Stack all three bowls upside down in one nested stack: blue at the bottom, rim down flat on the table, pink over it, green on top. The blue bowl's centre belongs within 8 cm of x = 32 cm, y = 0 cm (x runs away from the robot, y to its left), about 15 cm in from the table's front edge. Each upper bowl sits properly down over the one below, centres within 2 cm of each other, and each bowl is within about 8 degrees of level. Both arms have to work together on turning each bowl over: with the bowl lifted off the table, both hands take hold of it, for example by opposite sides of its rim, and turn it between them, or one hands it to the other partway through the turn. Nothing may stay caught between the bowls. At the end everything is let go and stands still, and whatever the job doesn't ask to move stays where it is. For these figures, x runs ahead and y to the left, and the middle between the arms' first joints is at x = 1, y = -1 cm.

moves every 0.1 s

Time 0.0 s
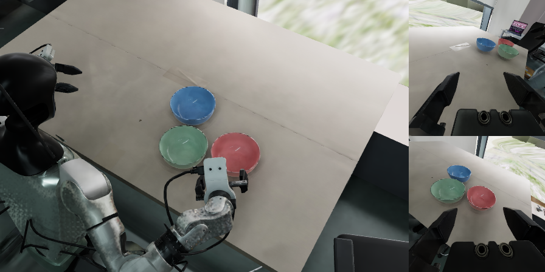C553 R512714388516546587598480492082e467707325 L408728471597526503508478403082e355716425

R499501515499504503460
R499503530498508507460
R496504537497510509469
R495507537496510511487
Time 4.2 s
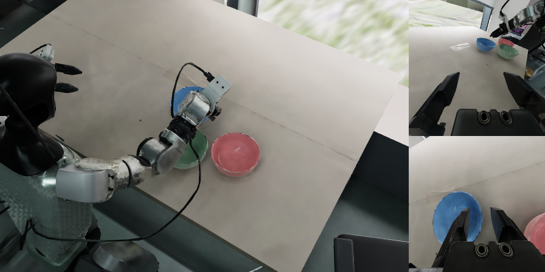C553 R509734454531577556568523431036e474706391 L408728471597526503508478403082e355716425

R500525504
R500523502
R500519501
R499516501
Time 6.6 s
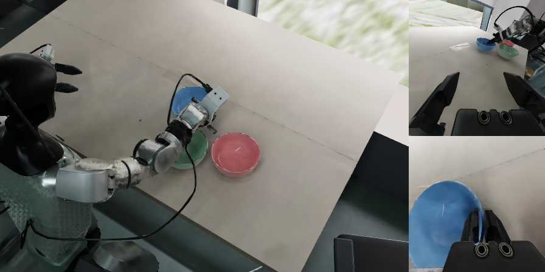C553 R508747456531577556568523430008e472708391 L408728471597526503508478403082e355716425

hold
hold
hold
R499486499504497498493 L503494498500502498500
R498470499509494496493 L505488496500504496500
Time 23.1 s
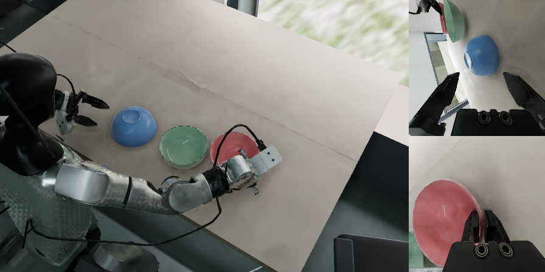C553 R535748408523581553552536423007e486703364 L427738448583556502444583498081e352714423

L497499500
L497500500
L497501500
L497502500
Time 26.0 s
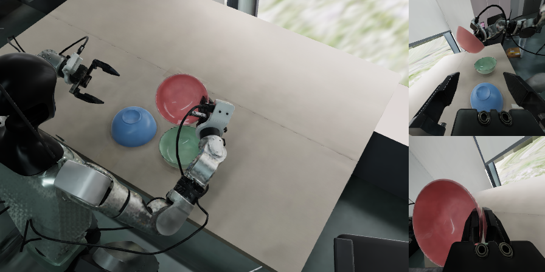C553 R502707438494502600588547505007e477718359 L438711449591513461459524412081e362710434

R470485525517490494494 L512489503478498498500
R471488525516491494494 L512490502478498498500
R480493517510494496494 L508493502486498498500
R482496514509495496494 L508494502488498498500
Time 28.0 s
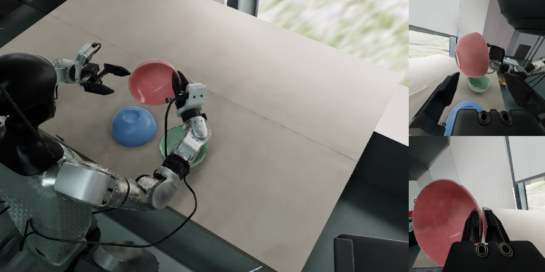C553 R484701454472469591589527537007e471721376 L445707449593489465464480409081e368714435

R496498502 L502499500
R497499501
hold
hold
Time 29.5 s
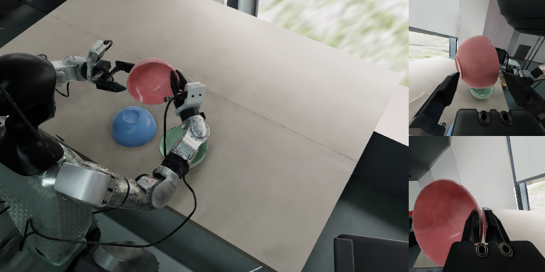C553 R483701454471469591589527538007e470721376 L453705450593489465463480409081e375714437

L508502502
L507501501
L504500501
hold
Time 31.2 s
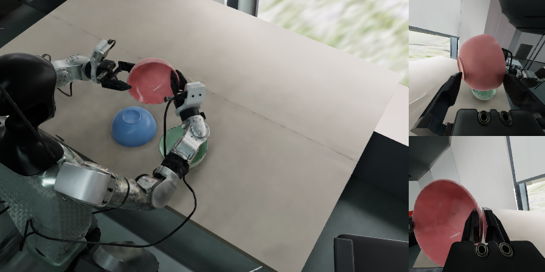C553 R483701454471469590589527538011e471721376 L455705450593490466464481409071e376714438

R501500498500500500530
R506497484500500500521
R512496471 L500498504
R511495473 L500498504
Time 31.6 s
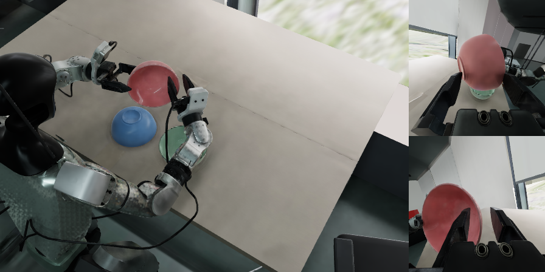C553 R485701448471470591589527538035e472722371 L455706449593490464463480409071e376714438

R514493475 L495498503509498500490
R521495473 L491499502517499501490
R519498478 L493499501515500500490
R514501487494501499500 L492502499516500501490
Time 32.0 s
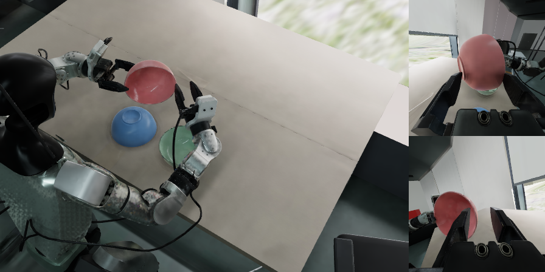C553 R490699441470470590588527538035e474721366 L453705450593496464464494407071e374712438

R511506493487501497500 L490502499519500501490
R512511493482501496500 L488504499523500501490
R511514493481500496500 L488504499524501501490
R512516493481500496500 L487505500524500501490
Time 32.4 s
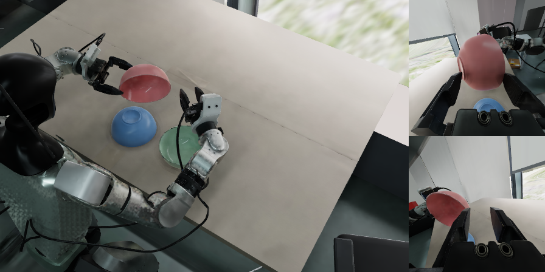C553 R493702439468490594590529533035e479716362 L449706450593508463462518409071e371711438

R512517493481500496500 L487506500524500501490
R513519493481501496500 L488507500524500501490
R514521492480501496500 L488508500525500501490
R515523492480501495500 L488509501525500501490
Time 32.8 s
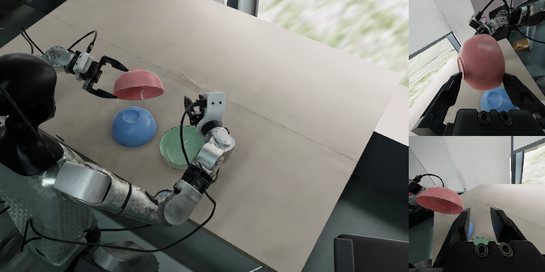C553 R496707438466513593591531529035e483711361 L445708449592520466461542418071e366709437

R515524492480501495500 L488510501525500501490
R515525492480502495500 L489511502524500501490
R516525491480502495500 L489512502524499501490
R516526490480502494500 L489514502524499501490
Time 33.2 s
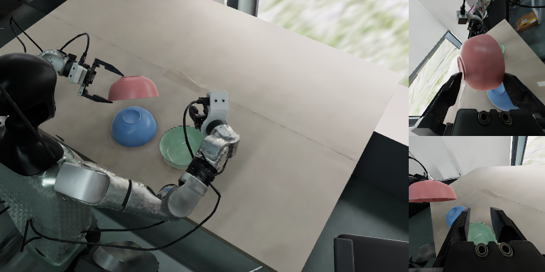C553 R498714437466535587592531523035e486705362 L441712449591530473459563434071e362708435

R516526490480502494500 L489515502525499501490
R516526490480502494500 L491516502525500501490
R516525490480502495500 L491517502525500501490
R515525489480502494500 L492520503525500501490
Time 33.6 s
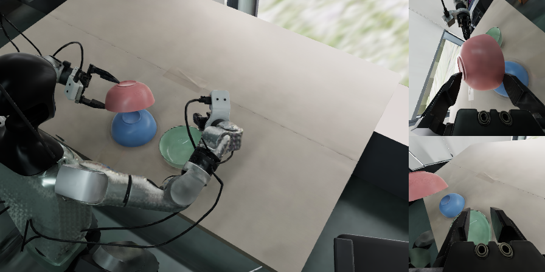C553 R501721436468556576594530518035e487701366 L438717449591538482458579455071e358708433

R515525489479502494500 L492522503525500501490
R514523489480502494500 L494522503524499501490
R513520490482503495500 L495520502521499501490
R509517491486502496500 L497516502516499501490
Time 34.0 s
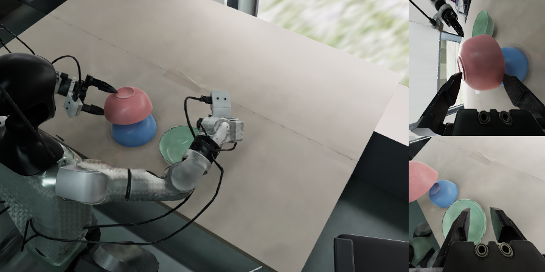C553 R503728435471573562595527513035e487697371 L436724448590543493456587478071e356710430

R509513493489502497500 L497513503513500501490
R508509494491502497500 L498512503510499500490
R508507495493503497500 L498512502508499500490
R507506495494502497500 L498510502507499500490
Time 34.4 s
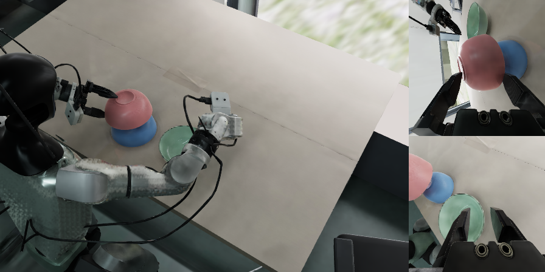C553 R503731434473579555596526510035e487696374 L435728448590544498456589488071e355711428

R507505496494502498500 L498509502507499500490
R507505496494502498500 L498510501506499500490
R507505496495502498500 L498509501505499501490
R507503496497502498500 L498506501503499501490
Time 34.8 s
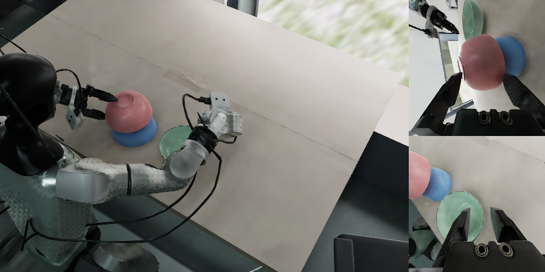C553 R503733434474583550596525509035e487695376 L435730449589545501455589496071e355712427

R506501497498502498500 L499503501
R506499498 L499503501
R506499499 L499503500
R506499499 L499502500
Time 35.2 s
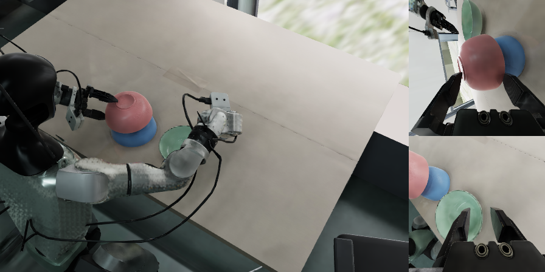C553 R504733434475584549597524508035e487695376 L435731448589545502455589497071e355712427

R504500499 L499502501
R503499499
R502499500
hold
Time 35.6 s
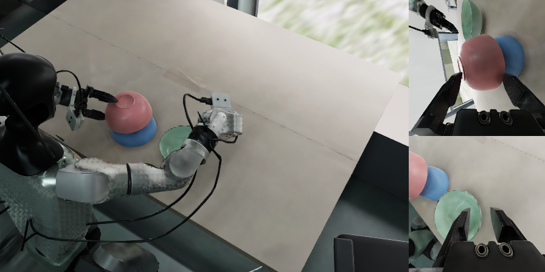C553 R504733433476584549597523507035e486695376 L435731449589545502455589497071e355713427

hold
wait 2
R498511499 L499508500
R497520498 L499514500500500499490
R495524498 L499517500
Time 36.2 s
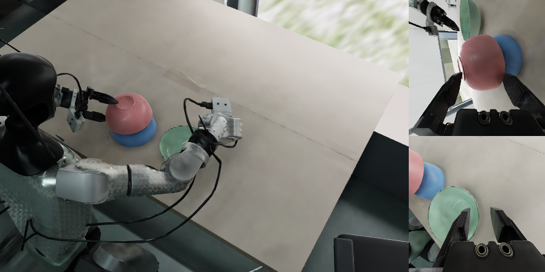C553 R505738432477585548597522506035e486697375 L435734449590544503456590495071e355713426

R494520500 L499515500
R495511501 L499509500
R494509502 L499507499
R494510501 L500506499
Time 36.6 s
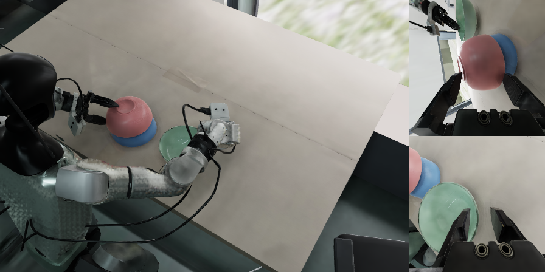C553 R504742432478585548597522506035e486700375 L434737449590544503456590496071e355715425

R494512501 L500506499
R495510501 L500506499
R495510501 L500505499
R495510500 L500505499
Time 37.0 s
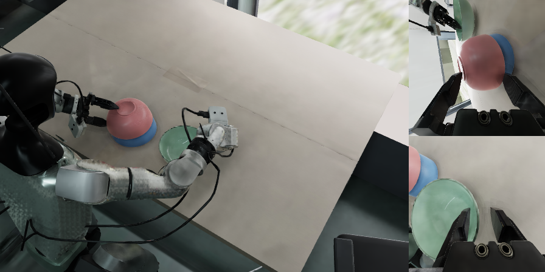C553 R503745432478585549597522507035e485701375 L434739449590544503456590496071e356715425

R495510500 L500505499
R496507500 L500504498
R496505500 L500502499
R496503500
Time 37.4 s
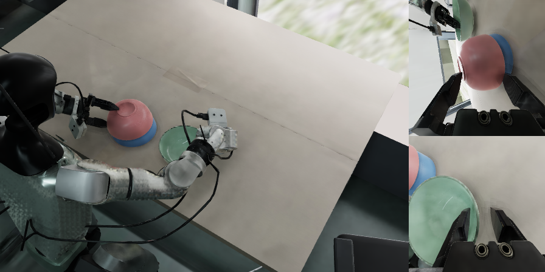C553 R503747432478585549597522507035e485702374 L434740449590544503456590496071e356716425

R496503500
R496502501
R496502501
R497502500
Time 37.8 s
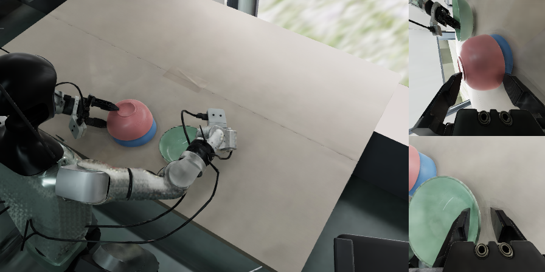C553 R502747432477584549597522507035e485702374 L434740449590544503456590496071e356716425

hold
hold
hold
hold
hold
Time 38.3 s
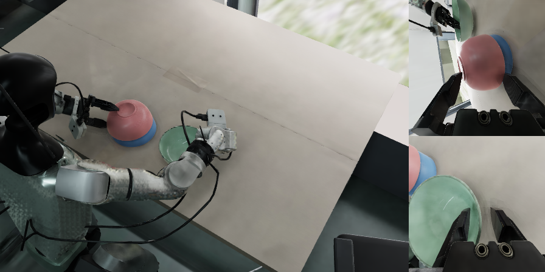C553 R502748432477584549597523507035e485703374 L434740449590544502456590496071e356716425

R500500500500500500465 L497501500501501499514
R500500500500500500465 L494502500500500499512
R500500500500500500480 L487501499500500499510
R500500500500500500493 L481498500
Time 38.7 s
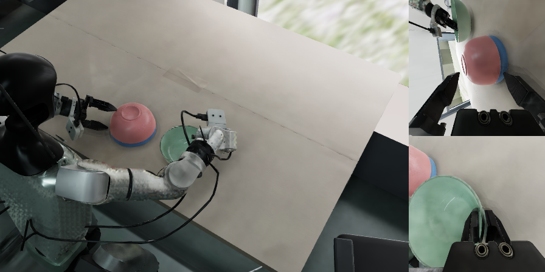C553 R502748432477584549597523507007e485703374 L431742449590544502456590496081e354715424

R500500500500500500493 L486496501
R500500500500500500493 L490491500
L492489500
L491489500
